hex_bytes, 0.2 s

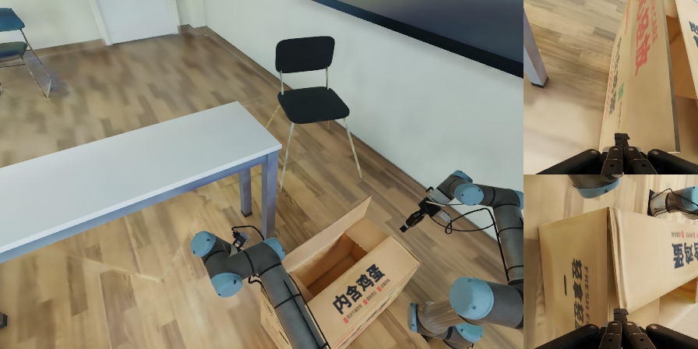R 612 1044 754, -62 74 -27, -60 -66 -44, 0. L -26 994 541, 48 85 20, 66 -21 -72, 0. Camera 1442, 0 69 72, 100 0 0

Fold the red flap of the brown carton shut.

84E83D7EF8187F97F5FFD85484F81D8077DA801FED
